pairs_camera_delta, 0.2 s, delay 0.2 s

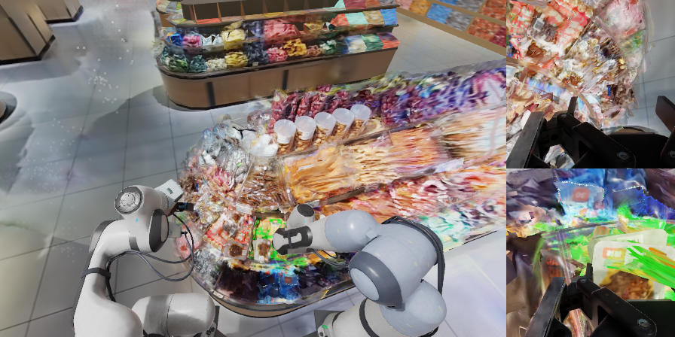R 153 395 1115, -15 68 72, -98 -1 -20, 79. L -296 157 877, 2 24 97, -100 1 2, 88. Camera 1214, 0 -65 -76

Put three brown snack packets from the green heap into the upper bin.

R: position x=+0 y=+0 z=+0 rotation rx=+0.8 ry=-3.9 rz=-3.1 grip=-9
